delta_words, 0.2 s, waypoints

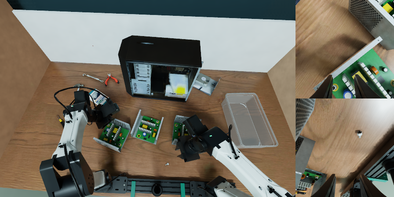R 139 733 133, -40 92 -7, 23 3 -97, 27. L -188 725 306, 45 84 31, 51 4 -86, 24. Camera 870, 0 87 50, 100 0 0

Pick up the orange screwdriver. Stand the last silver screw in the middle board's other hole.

R left 33 down 74 near 33 tipnear 1 ccw 5 open 1 L left 112 down 22 near 11 tipaway 3 ccw 42 tipright 4 open 1
